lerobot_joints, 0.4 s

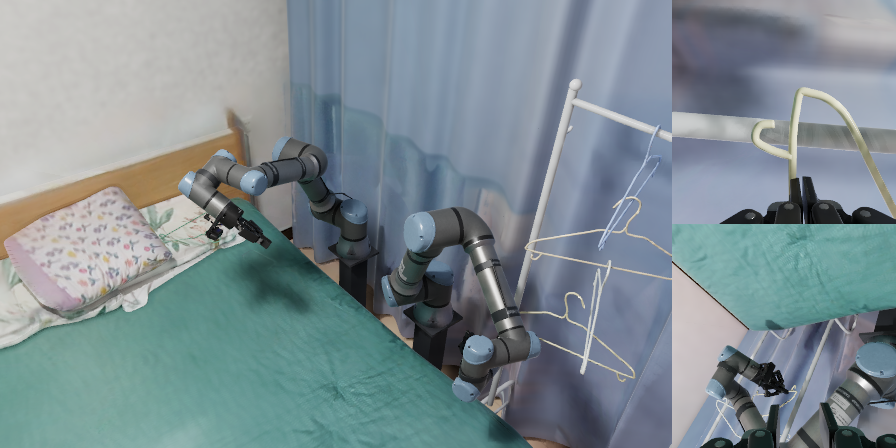R joints -72 -121 -42 -130 144 34, 569 22 478, -46 70 -55, -58 -70 -41, 30. L joints -20 -114 -96 -150 146 86, 44 619 273, -97 -25 0, 2 -7 100, 5. Camera 1254 1326 1598, -48 -65 -58, -81 59 0
{"right_j1.pos": -71.8, "right_j2.pos": -120.8, "right_j3.pos": -41.7, "right_j4.pos": -129.6, "right_j5.pos": 143.8, "right_j6.pos": 33.8, "right_grip.pos": 35, "left_j1.pos": -20.1, "left_j2.pos": -114.2, "left_j3.pos": -95.7, "left_j4.pos": -149.9, "left_j5.pos": 145.5, "left_j6.pos": 85.8, "left_grip.pos": 6}

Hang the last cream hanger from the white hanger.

{"right_j1.pos": -71.8, "right_j2.pos": -120.8, "right_j3.pos": -41.7, "right_j4.pos": -129.6, "right_j5.pos": 143.8, "right_j6.pos": 33.8, "right_grip.pos": 34, "left_j1.pos": -17.7, "left_j2.pos": -116.0, "left_j3.pos": -93.1, "left_j4.pos": -149.7, "left_j5.pos": 148.6, "left_j6.pos": 86.7, "left_grip.pos": 0}
